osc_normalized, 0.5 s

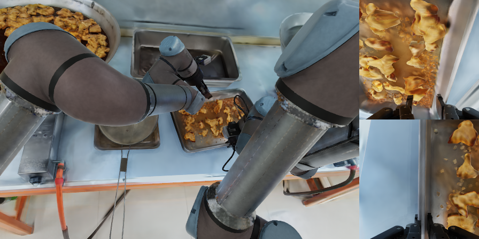R 404 -393 32, 13 1 -99, 98 16 13, 12. L 617 -317 102, 1 -64 -77, 97 18 -14, 38. Camera -9 6 829, 55 -21 -81, -12 -98 17

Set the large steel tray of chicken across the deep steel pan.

[0.000, 0.000, 0.000, 0.000, 0.000, 0.000, 1.00, 0.003, -0.043, -0.038, -0.012, 0.004, -0.013, 0.12]
